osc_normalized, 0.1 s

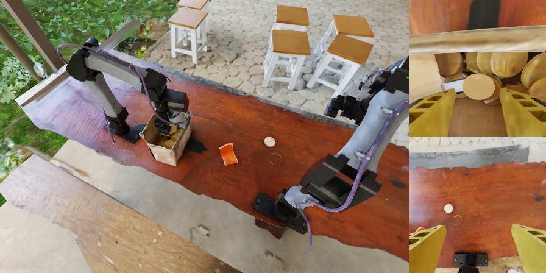R 276 -440 305, 46 1 -89, 3 -100 0, 93. L 85 151 110, 10 -3 -99, -97 -20 -10, 60. Camera -294 -230 781, 49 27 -83, 49 -87 0

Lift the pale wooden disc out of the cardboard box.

[0.000, 0.000, 0.000, 0.000, 0.000, 0.000, -1.00, 0.000, 0.000, -0.009, 0.007, 0.003, -0.001, -0.28]
